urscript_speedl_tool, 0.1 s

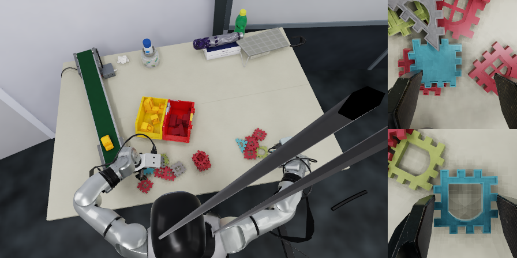R 329 973 349, -18 82 54, 96 3 28, 52. L -200 958 286, 18 98 -2, 4 -3 -100, 62. Camera 1004, -1 90 44, 100 1 0

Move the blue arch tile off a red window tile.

speedl(in_tool([-0.019, -0.001, 0.026, 0.00, 0.00, 0.00]), a=5) # right
rq_move(168) # right
speedl(in_tool([0.011, -0.051, 0.025, 0.00, -0.04, 0.02]), a=5) # left
rq_move(60) # left
